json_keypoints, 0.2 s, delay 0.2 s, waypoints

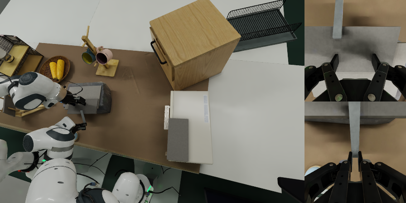R 304 -2 97, 39 4 -92, 16 -99 3, 14. L 422 50 137, 0 -1 -100, -18 98 -1, 71. Camera 255 -583 921, 30 20 -93, 20 -97 -15
{"right": {"points": [257.0, -6.8, 207.6, 301.1, 14.4, 96.7, 306.6, -18.9, 97.7]}, "left": {"points": [421.1, 50.9, 256.7, 413.6, 94.3, 136.2, 429.5, 5.1, 137.1]}}

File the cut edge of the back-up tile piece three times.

{"right": {"points": [262.9, -76.7, 211.8, 304.0, -59.5, 99.9, 307.5, -79.2, 99.9]}, "left": {"points": [421.2, 49.8, 248.7, 413.6, 93.8, 128.6, 429.4, 5.5, 128.7]}}
